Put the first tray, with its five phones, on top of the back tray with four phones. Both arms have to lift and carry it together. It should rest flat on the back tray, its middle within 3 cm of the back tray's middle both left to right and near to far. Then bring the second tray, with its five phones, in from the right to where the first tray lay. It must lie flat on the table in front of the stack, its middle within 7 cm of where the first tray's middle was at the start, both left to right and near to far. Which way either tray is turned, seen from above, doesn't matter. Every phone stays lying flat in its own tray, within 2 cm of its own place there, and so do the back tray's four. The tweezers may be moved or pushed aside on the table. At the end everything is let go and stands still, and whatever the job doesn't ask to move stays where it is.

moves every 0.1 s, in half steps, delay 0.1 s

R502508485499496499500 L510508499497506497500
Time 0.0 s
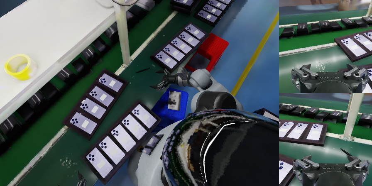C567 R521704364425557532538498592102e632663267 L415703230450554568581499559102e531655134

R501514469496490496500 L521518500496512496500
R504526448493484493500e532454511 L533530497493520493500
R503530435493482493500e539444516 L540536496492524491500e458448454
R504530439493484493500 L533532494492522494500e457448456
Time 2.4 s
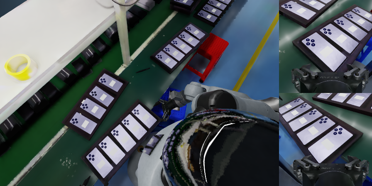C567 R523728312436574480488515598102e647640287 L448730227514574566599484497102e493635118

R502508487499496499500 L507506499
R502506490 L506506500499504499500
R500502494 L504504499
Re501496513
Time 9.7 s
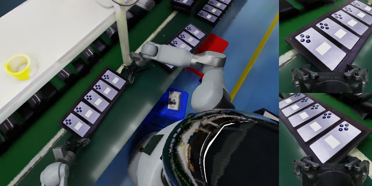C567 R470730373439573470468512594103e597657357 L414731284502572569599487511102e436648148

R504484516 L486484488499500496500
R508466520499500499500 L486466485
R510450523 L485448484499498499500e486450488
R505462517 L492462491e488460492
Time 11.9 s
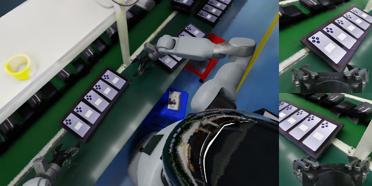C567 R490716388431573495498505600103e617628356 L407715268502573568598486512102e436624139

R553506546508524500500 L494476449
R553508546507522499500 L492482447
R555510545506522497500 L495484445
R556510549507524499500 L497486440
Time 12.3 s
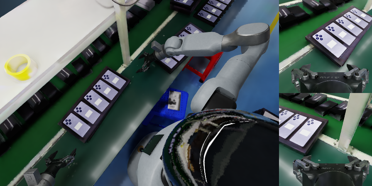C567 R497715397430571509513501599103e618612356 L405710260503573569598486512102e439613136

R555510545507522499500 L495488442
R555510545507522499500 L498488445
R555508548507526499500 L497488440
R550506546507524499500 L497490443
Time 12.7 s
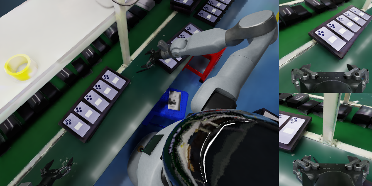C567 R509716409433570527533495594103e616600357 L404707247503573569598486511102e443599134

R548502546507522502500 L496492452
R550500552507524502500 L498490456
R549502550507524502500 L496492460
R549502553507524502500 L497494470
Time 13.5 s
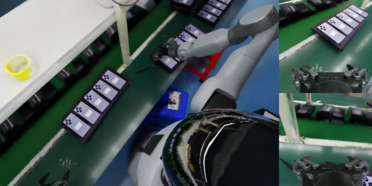C567 R527716428444564553561489578103e615595357 L404704236503573568598485512102e448588134

R548504546506522500500
R548506546501526499500
R553506552496532496500
R534500537497522497500
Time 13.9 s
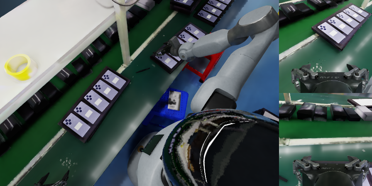C567 R539717439459564564577487563103e615596357 L404704236503573568598485511102e448588134

R532498538497522497500
R546506542492530494500
R551502553492536494500
R550498555492536494500
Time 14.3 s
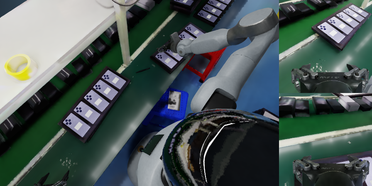C567 R549718446475569568587486547103e616600357 L403704236503573568598485511102e448588134

R551500553492536494500
R551500556492536494500
R550504555492536494500
R549504553492536494500
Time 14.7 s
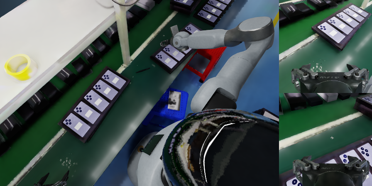C567 R560719456497575566595483524103e618613356 L403704236503573568598485511102e448588134

R545506549490538495500
R542508546492538497500
R538510544492538497500
R538512541492536494500
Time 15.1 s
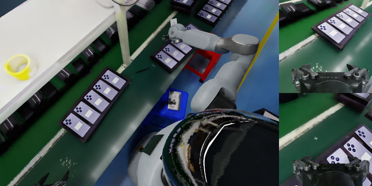C567 R569721462515579560598479504103e616632356 L403704236503573568598485511102e448588134

R520508528496524498500
R517510522496522498500
R527510521493524495500e449524522
R520514519492524497500e448516523
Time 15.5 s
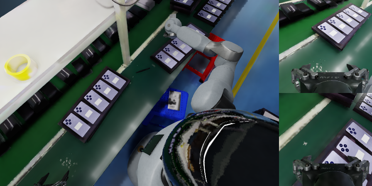C567 R574723468528581552596476487103e607645358 L403704236503573568598485511102e448588134

R522508518493522495500
R515510513494518497500
R514510509497516497500
R514508506497514497500e470494517
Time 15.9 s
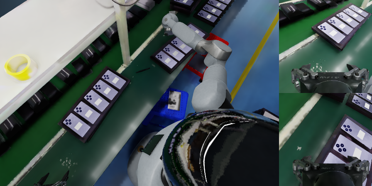C567 R578724471537582544592472473103e596648363 L403704236503573568598485511102e448588134

R511508506497512497500e471486519
R514502509496512496500
R512504508496512496500
R508506506497510497500
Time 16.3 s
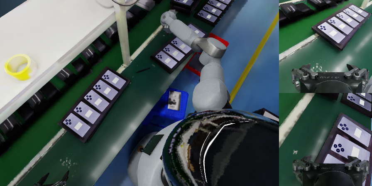C567 R579725472541582539590471468103e591647365 L403704236503573568598485511102e448588134

R507506502499506499500
R506502500e500488506
R504502499e504488504
R507496502
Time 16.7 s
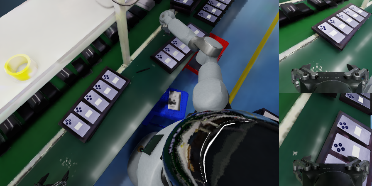C567 R579726472543583537589470465103e587647366 L403704236503573568598485511102e448588134

R506498500
hold
hold
hold
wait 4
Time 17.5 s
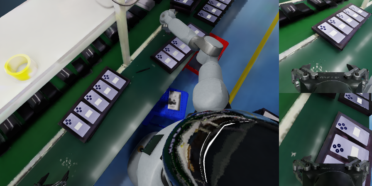C567 R580726472543582537588469465103e588646366 L403704236503573568598485511102e448588134

R501516499
R504532496
R510544488
R515546481
R521528478
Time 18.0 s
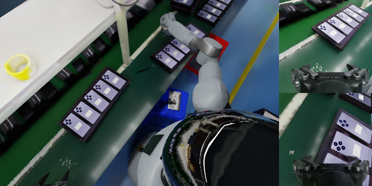C567 R581732471543582537588470464103e589647366 L403704236503573568598485511102e448588134

R525510477e541478495
R526498479500496500500e547470495
R535498476499496496500
R539500475499498496500
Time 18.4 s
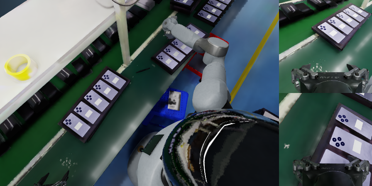C567 R584734466541583538590472466103e596644364 L403704236503573568598485511102e448588134

R542500475
R545500475499498496500
R545500475499496493500
R546500474499498493500
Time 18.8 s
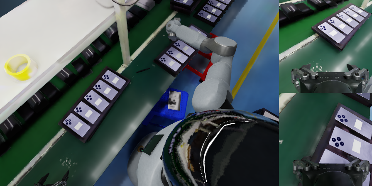C567 R589734462540583539590472468103e604640362 L403704236503573568598485511102e448588134

R545502472
R545502472497498494500
R545502472497498494500
R545502472
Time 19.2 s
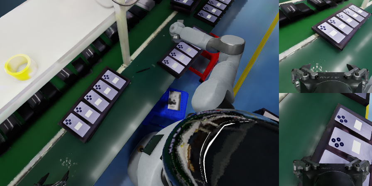C567 R593734459539583540591472469103e609636360 L403704236503573568598485511102e448588134

R545502472497498494500
R539502478497498494500
R532500484497498494500
R513486499
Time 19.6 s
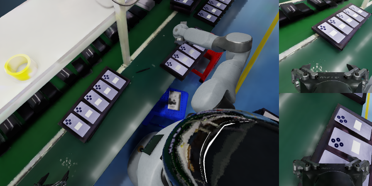C567 R598734455539583540591472471103e613630359 L403704236503573568598485511102e448588134

R498470513
R495456515
R491450514
R493468507
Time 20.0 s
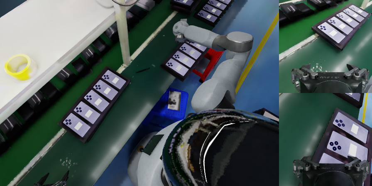C567 R598727456541582539590468471103e613629359 L403704236503573568598485511102e448588134

R493488504
R496500501
hold
hold
R500498494503502506460
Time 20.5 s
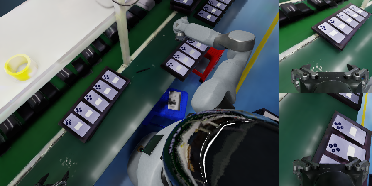C567 R598725456541582539590469471103e615626359 L403704236503573568598485511102e448588134

R503496486504502513460
R514490471507502523460
R522488458510502529467
R532486452512502527479
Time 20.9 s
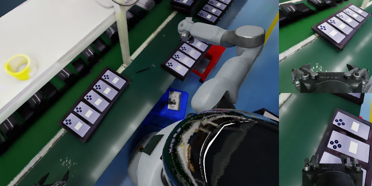C567 R597725453529586542593485467058e618616356 L403704236503573568598485511102e448588134

R529490446510502529489
R529492443509502530500
R529490446509504530500
R529490446510504532500
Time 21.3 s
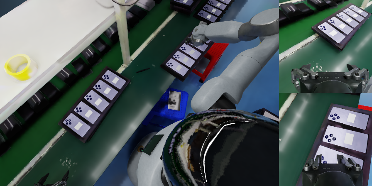C567 R601723443506586550592514465043e621591349 L403704236503573568598485511102e448588134

R525490447510504534500
R528494445508504533500e527474456
R525494447508504533500e535488455
R519500450511506536500
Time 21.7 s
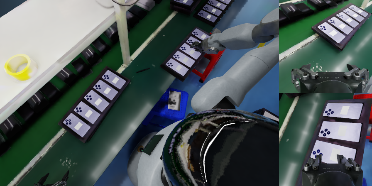C567 R604721433486581557585539465043e625584342 L403704236503573568598485511102e448588134

R522504450511506536500
R524510449510506534500
R523510451510506534500
R522510453511506536500
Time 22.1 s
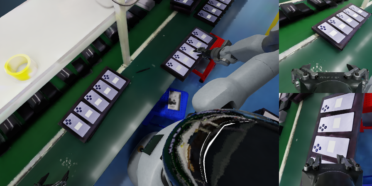C567 R607722423468570564570563467043e632587335 L403704236503573568598485511102e448588134

R525512453511506536500e540550464
R525512453508506536500
R523510454510506534500
R523514454510506534500e528566474
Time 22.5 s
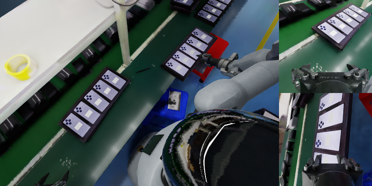C567 R610723415455556569552580470043e638596330 L403704236503573568598485511102e448588134

R520516454511504536500e528576472
R521524467515504535500
R518536475517504530500
R510550488520500528500e523650427
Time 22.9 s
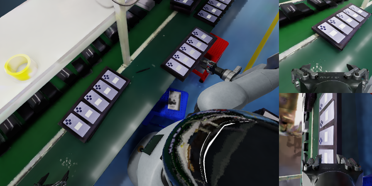C567 R613727406444534576527594478043e642617323 L403704236503573568598485511102e448588134

R509554498524500529500e511678400
R500542527524506527500
R479530549520504522500
R468510557515502516500e463604480
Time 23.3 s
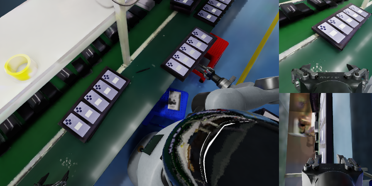C567 R611735408440514578511599491043e643641312 L403704236503573568598485511102e448588134

R472506547509502510500e473574479
R484494542508504509500
R483496535507502505500
R485500525506500503500
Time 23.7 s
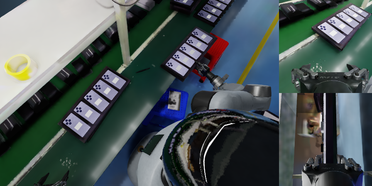C567 R606736416439504579504600497043e637655310 L403704236503573568598485511102e448588134

R488502514
R492502512e490520492
R491502511500500503500e491520490
R497494514
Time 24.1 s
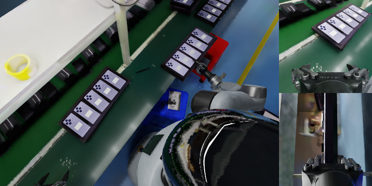C567 R603736419439503579503600499043e635659311 L403704236503573568598485511102e448588134

R494498511
R494500511501500501500
R492498512503500503500
R494500508
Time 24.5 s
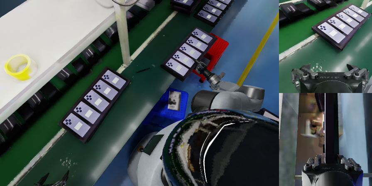C567 R602735422439500579500600500043e633661311 L403704236503573568598485511102e448588134

R497502503
hold
hold
hold
R500500500500500500465
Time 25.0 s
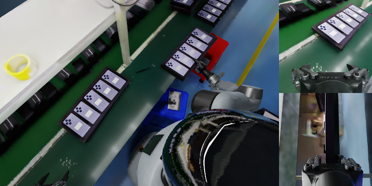C567 R601736422439500579500600500043e633662312 L403704236503573568598485511102e448588134

R500500500500500500465
R500500500500500500475
R500502500500500500488
R500502500500500500488
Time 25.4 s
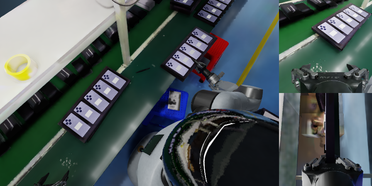C567 R601735423439499579500600501021e633662312 L403704236503573568598485511102e448588134

R500502500500500500488
R500496500
R500490500503500503490
R500482500
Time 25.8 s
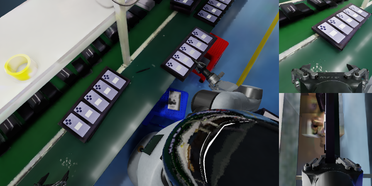C567 R601735422439499579500600501021e633662312 L403704236503573568598485511102e448588134

R500472500505500506490
R500474503504500504490
R498476507504500504490
R498478510506500503490
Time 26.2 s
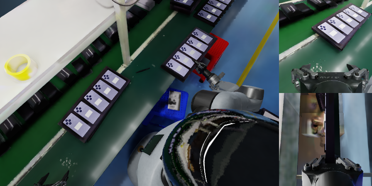C567 R601735421439499579499600500021e633661311 L403704236503573568598485511102e448588134

R498478510506500503490
R498478510506500503490
R498478510506502503490
R498478510506502503490
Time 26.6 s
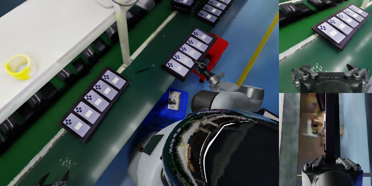C567 R601734421439499579499600501021e633661311 L403704236503573568598485511102e448588134

R500484508
R503490506
R503494506
R501494504
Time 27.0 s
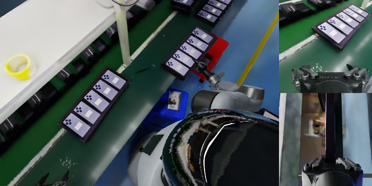C567 R601733422439497579498600502021e633661311 L403704236503573568598485511102e448588134

R500496503
hold
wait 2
R491500487
R481500477
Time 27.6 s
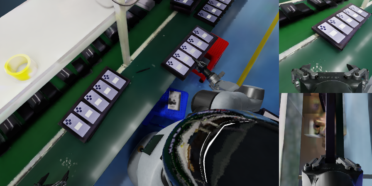C567 R601732422439496579498600503021e634661311 L403704236503573568598485511102e448588134

R467504455
R457506441497498500490
R460506444
R459504446e510496455
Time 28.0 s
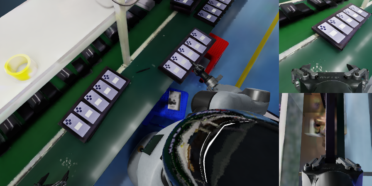C567 R593732413439496579498600503021e637658304 L403704236503573568598485511102e448588134

R457502441e509498448
R452502436
R471502459
R468502459
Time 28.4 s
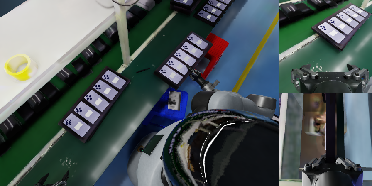C567 R586732403439496579498600503021e639657297 L403704236503573568598485511102e448588134

R461504449
R449506433499496501490
R467506455
R468506456e497504462
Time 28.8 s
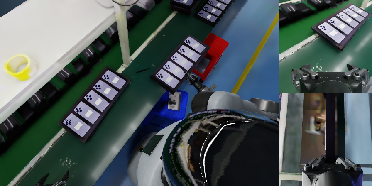C567 R579732395438496578498600503021e640656291 L403704236503573568598485511102e448588134

R461502446e498504450
R448504431
R466502457
R465504456
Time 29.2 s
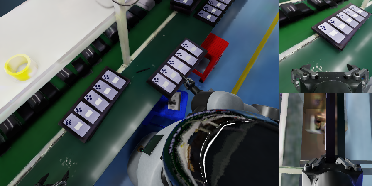C567 R572732386438496579497600504021e639657284 L403704236503573568598485511102e448588134

R460504444
R445506428
R461506452
R464504455e492504464
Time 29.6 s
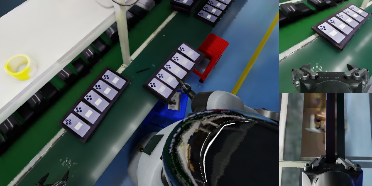C567 R565732377438496579497600504021e639657279 L403704236503573568598485511102e448588134

R457504444
R446502430496496501490
R464502455
R464502455e488506460
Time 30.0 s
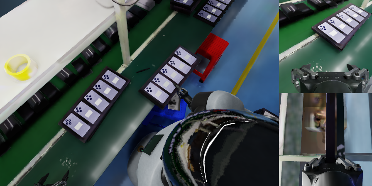C567 R559732369438496578498600503021e638658273 L403704236503573568598485511102e448588134

R457502444e481510450
R445500431
R462498456
R461500452
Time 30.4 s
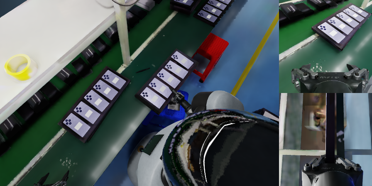C567 R552732359438497578498600503021e635659266 L403704236503573568598485511102e448588134

R456500443
R441502427
R460500453
R461500454
